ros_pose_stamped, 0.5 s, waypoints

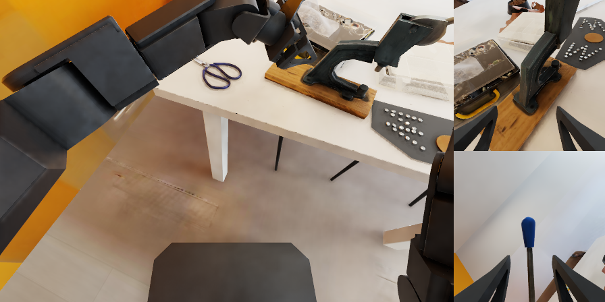R 444 -404 284, 51 -64 57, -6 -69 -72, 48. L 624 -146 124, 19 -86 -48, -98 -14 -12, 69. Base. Camera 218 23 383, 50 0 -87, 0 -100 0
right_pose: {position: {x: 0.4440, y: -0.4040, z: 0.2841}, orientation: {x: -0.253, y: 0.387, z: -0.883, w: 0.078}}
right_gripper: {position: 0.0483}
left_pose: {position: {x: 0.6244, y: -0.1461, z: 0.1242}, orientation: {x: 0.630, y: -0.587, z: 0.418, w: 0.291}}
left_gripper: {position: 0.0691}
base: {forward: 0.0000, left: 0.0000, turn_left: 0.000}

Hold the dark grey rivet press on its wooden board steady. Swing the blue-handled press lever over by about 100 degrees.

right_pose: {position: {x: 0.4441, y: -0.4037, z: 0.2842}, orientation: {x: -0.253, y: 0.387, z: -0.883, w: 0.078}}
right_gripper: {position: 0.0496}
left_pose: {position: {x: 0.6226, y: -0.1367, z: 0.1303}, orientation: {x: 0.630, y: -0.587, z: 0.418, w: 0.291}}
left_gripper: {position: 0.0701}
base: {forward: 0.0000, left: 0.0000, turn_left: -0.001}
